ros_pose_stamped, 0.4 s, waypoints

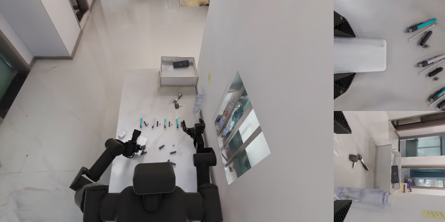R 594 -228 217, 96 14 -24, 15 -99 0, 108. L 467 152 21, 47 -17 -87, -35 -94 -1, 63. Camera -86 -49 1313, 56 0 -83, 1 -100 1
right_pose: {position: {x: 0.5937, y: -0.2279, z: 0.2173}, orientation: {x: -0.784, y: -0.057, z: -0.616, w: 0.046}}
right_gripper: {position: 0.1080}
left_pose: {position: {x: 0.4670, y: 0.1524, z: 0.0212}, orientation: {x: 0.951, y: -0.171, z: 0.255, w: 0.042}}
left_gripper: {position: 0.0629}

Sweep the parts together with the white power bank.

left_pose: {position: {x: 0.4457, y: 0.0954, z: 0.0212}, orientation: {x: 0.954, y: -0.151, z: 0.255, w: 0.040}}
left_gripper: {position: 0.0611}
